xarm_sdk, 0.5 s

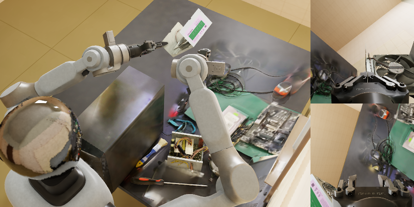R 683 22 461, 72 24 -65, -54 -39 -75, 49. L 660 207 448, 93 -30 -21, -2 -60 80, 2. Camera -145 -450 1473, 44 39 -81, 66 -75 0
right.set_servo_cartesian([682.8, 22.2, 460.8, -131.0, -8.6, -63.9])
right.set_gripper_position(407)
left.set_servo_cartesian([660.0, 206.7, 447.6, 104.8, -34.4, 63.5])
left.set_gripper_position(21)

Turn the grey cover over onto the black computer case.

right.set_servo_cartesian([672.0, 3.1, 388.6, -139.5, -14.5, -61.5])
right.set_gripper_position(518)
left.set_servo_cartesian([650.6, 217.0, 444.8, 105.7, -43.3, 55.9])
left.set_gripper_position(0)
